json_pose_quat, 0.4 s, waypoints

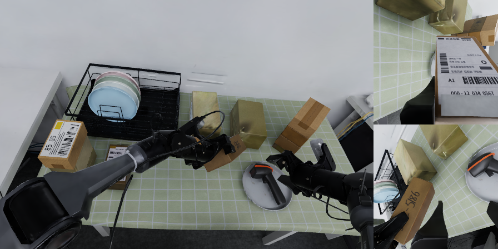R 248 -347 214, 63 25 -74, -54 -54 -65, 70. L 309 -192 206, 19 -74 -65, -1 -66 75, 78. Camera 0 4 765, 60 -16 -79, -12 -99 11
{"right": {"position": [0.248, -0.347, 0.214], "rotation": [0.267, -0.843, 0.397, -0.246], "gripper": 0.070}, "left": {"position": [0.309, -0.192, 0.206], "rotation": [0.411, 0.906, 0.036, 0.089], "gripper": 0.078}}

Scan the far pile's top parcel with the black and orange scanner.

{"right": {"position": [0.238, -0.381, 0.178], "rotation": [0.156, -0.941, 0.201, -0.221]}, "left": {"position": [0.307, -0.151, 0.170], "rotation": [0.296, 0.919, -0.173, 0.197], "gripper": 0.038}}
